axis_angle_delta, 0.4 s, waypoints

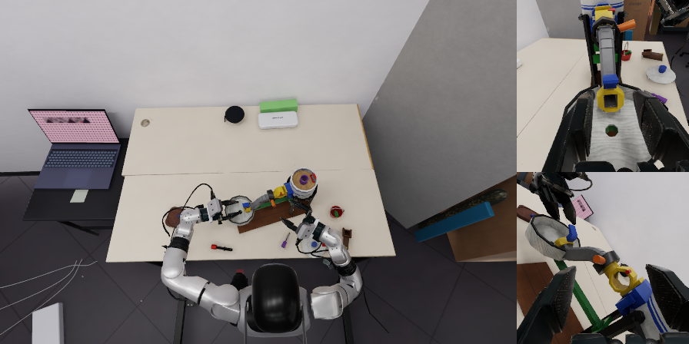R 292 -58 238, 56 83 -2, 62 -40 68, 69. L 324 125 189, 27 -94 -20, -96 -26 -6, 37. Camera 20 39 1116, 44 0 -90, -2 -100 -1

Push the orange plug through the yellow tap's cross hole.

right position: 0.0 0.0 0.0; rotation: 0.74 -0.46 -0.49 0.1; gripper: 7.0
left position: 0.0 0.4 0.2; rotation: -0.59 -0.45 0.67 0.6; gripper: 3.7
